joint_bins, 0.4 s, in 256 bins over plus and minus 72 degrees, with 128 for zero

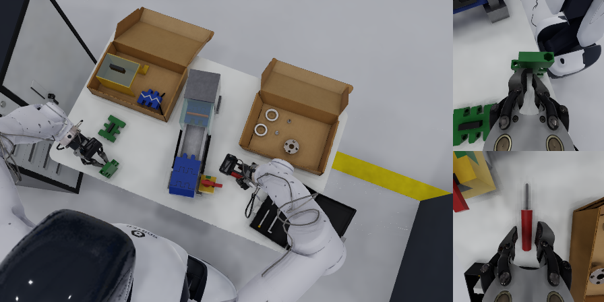R joints 3 -61 -55 -80 -19 -26 4, 427 -154 29, 5 46 -88, 99 -10 0, 36. L joints 6 -39 65 -64 76 -25 72, 286 311 44, -24 -81 -53, -96 28 0, 10. Camera 174 -186 1321, 24 9 -97, 36 -93 1

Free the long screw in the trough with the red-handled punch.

125 126 129 131 128 128 127 17 128 128 128 128 128 128 128 0
